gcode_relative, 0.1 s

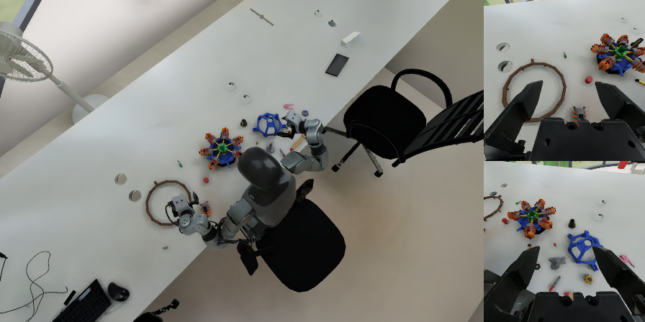R 173 -273 200, 74 36 -57, 38 -92 -8, 82. L 224 268 175, 74 -33 -59, -37 -93 5, 82. Camera -76 196 1235, 23 -20 -95, -68 -74 -1

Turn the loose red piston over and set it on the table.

T2 G91 G1 X1.8 Y-10.4 Z-12.5 A0.4 B0.8 C-1.0 S81.8
